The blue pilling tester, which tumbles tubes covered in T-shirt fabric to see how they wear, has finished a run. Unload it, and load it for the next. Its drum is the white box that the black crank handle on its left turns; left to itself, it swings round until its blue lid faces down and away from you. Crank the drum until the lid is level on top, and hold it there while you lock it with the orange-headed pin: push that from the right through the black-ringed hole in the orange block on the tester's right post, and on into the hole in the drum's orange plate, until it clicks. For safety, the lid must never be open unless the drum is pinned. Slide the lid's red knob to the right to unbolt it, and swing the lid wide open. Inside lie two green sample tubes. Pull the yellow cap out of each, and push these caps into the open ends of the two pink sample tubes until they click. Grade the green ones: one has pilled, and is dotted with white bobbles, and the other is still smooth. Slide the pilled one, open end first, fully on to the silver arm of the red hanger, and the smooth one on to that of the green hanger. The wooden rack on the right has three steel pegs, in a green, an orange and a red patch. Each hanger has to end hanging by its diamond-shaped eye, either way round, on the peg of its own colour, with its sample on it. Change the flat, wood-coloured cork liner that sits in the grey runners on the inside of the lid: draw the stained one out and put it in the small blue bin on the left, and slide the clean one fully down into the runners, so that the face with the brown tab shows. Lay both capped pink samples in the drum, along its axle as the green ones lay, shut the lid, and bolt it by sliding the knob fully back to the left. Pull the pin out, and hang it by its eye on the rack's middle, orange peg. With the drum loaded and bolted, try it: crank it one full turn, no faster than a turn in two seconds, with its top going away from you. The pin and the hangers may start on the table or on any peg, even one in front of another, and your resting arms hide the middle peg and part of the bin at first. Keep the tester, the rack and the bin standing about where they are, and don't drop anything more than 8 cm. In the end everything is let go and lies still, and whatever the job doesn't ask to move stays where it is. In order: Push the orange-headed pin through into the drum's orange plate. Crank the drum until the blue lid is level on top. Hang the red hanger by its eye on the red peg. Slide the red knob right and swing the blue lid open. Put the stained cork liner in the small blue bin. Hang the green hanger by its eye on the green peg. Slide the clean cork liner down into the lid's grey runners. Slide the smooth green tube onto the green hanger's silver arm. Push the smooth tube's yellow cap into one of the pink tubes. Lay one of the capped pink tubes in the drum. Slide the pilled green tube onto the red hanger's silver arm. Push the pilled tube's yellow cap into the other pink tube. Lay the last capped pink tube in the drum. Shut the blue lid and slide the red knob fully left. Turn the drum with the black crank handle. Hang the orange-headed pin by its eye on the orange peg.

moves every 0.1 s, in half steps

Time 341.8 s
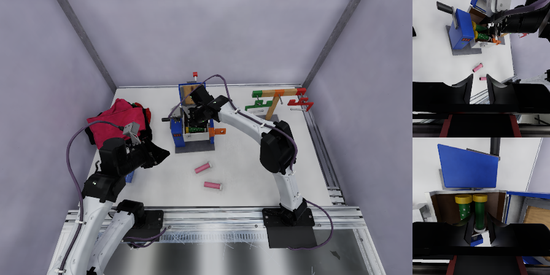C559 R483686378446579529492461592030 L458662329550546573577438487034

R505514494495500496500
R506514492495500496500
R506512492494500495500
R506512492495500496500
R506512492495500496500
R506510492495500496500
R506510492495500496500
R506510492495500496500
R505508494
R505508494
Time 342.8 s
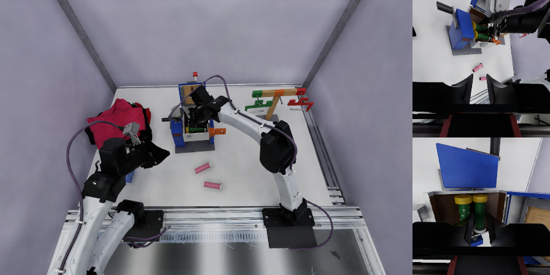C559 R483686378446579529492461592030 L458662329550546573577438487034

R504508495496500498471 L501480518507474499518
R504508495496500498471 L500460538517448497518
R502504496498500499479 L521440536526440488514
R501502498498500499479 L527424537533436476500
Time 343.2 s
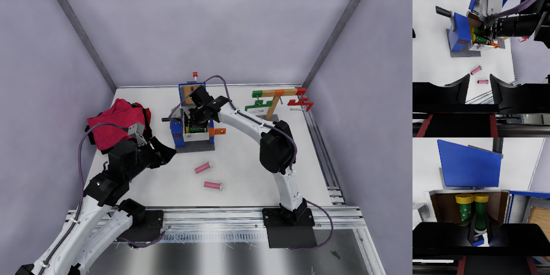C559 R483687378447580528491462592022 L464660330543543580579439490052

R501502498498500499479 L534408536538434456500
L540400534541436440500
L555414523534444427500
L566424515528452420500
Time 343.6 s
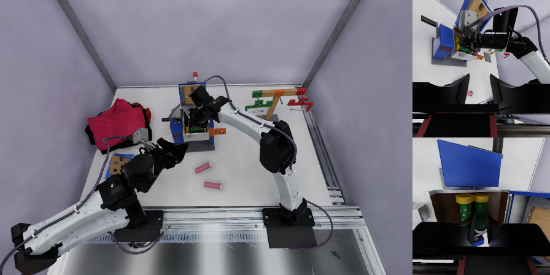C559 R483687378447580528491462592022 L477650330536521591566425491052

R501490498499500502490 L561446515518460429500
R501478498503500503490 L553460518513466438500
R501468498505500504490 L528474544507472457500
R501456498506500507490 L511484562504478473500
